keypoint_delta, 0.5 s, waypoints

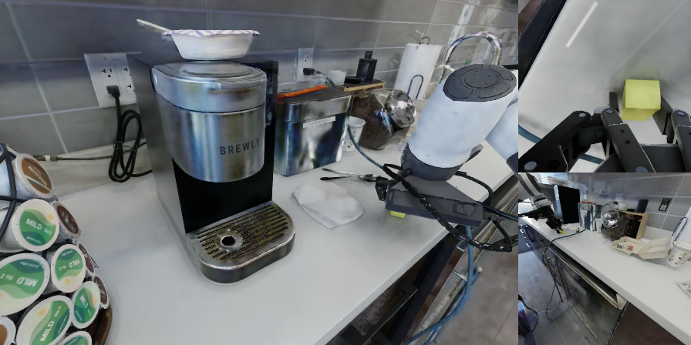R 340 361 468, 18 89 41, -93 2 37, 38. Camera 377, 1 50 86, 100 -2 0

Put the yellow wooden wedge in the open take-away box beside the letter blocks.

R497501499460504513531502485
